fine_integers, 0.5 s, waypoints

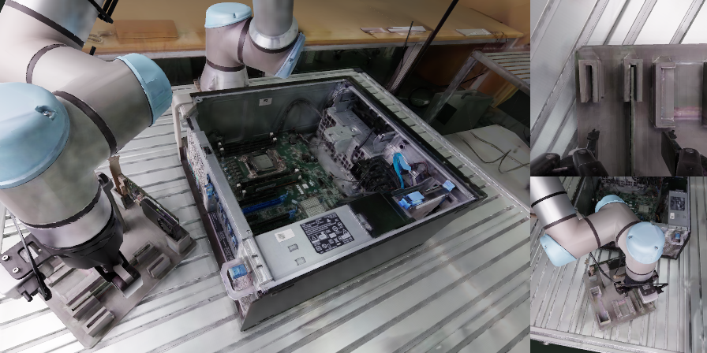R 498 -358 32, 0 0 -100, -87 -49 0, 57. Camera 721 -273 495, -55 38 -74, 42 90 15
49778,-35823,3152,-27125,15785,17,5678

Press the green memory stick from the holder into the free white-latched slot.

49829,-35934,3263,-27125,15786,13,4
